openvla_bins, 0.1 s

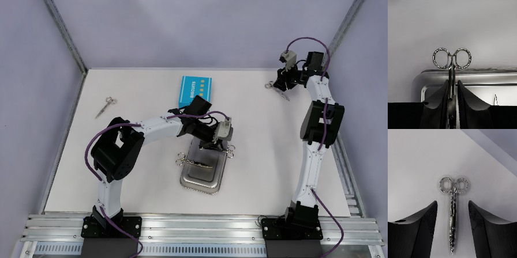R 387 -216 1192, -51 -25 82, 76 -58 29, 43. L 101 71 979, 80 47 38, -28 85 -45, 10. Camera 965, -1 -52 -85

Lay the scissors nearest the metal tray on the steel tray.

128 129 130 128 128 128 134 128 128 128 128 128 128 0
